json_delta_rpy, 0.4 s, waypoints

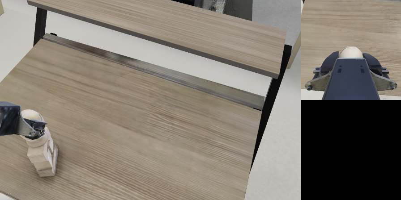R 201 159 141, 64 6 -77, 8 -100 -1, 47. Camera 4 -165 590, 58 26 -77, 42 -91 0

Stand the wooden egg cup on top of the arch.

{"arm": {"position": {"x": -0.1, "y": 0.4, "z": -2.9}, "grip": 0.13}}
